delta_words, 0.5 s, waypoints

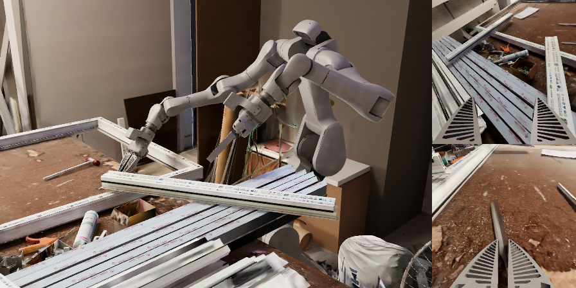R -433 866 1980, -49 70 -51, -72 0 69, 17. L -11 557 1414, -68 72 -13, 8 25 96, 119. Camera 887, 0 34 94, 100 0 0

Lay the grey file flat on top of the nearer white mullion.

R right 20 up 104 near 16 ccw 3 close 17 L right 0 tipaway 0 open 1
